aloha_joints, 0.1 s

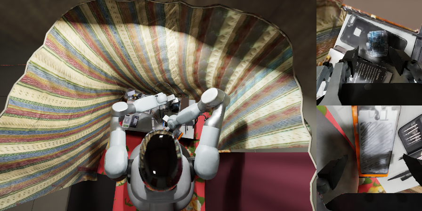R joints 39 72 -118 115 128 -25 32, 258 -123 60, -5 -6 -100, 79 -62 0, 92. L joints -8 -80 74 -65 -57 35 15, 504 -152 45, 13 -43 -89, -98 -22 -4, 53. Camera 65 4 1335, 32 0 -95, -2 -100 -1
[-0.145, -1.400, 1.285, -1.140, -1.000, 0.618, 0.263, 0.58, 0.688, 1.264, -2.058, 2.004, 2.237, -0.437, 0.562, 0.99]

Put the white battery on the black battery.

[-0.197, -1.349, 1.331, -1.182, -0.958, 0.608, 0.295, 0.54, 0.688, 1.264, -2.058, 2.004, 2.237, -0.437, 0.562, 1.00]
